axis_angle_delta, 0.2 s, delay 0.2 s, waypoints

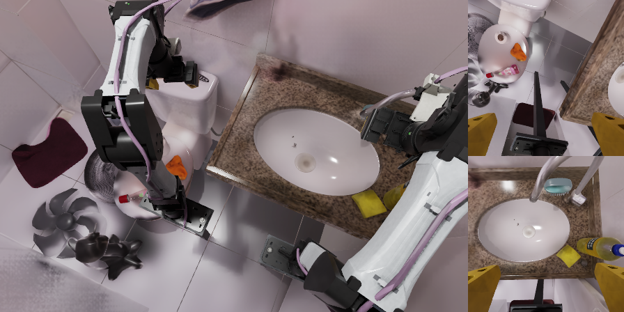R 274 -234 326, 49 -2 -87, 1 -100 2, 94. L 283 308 188, 11 -7 -99, 37 -92 11, 94. Camera -68 -25 814, 33 15 -93, 40 -92 0

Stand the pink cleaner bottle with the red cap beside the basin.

right position: -0.6 0.1 2.4; rotation: -0.06 -0.93 -0.35 3.7
left position: -2.6 3.1 -6.4; rotation: -0.32 0.67 0.67 18.7
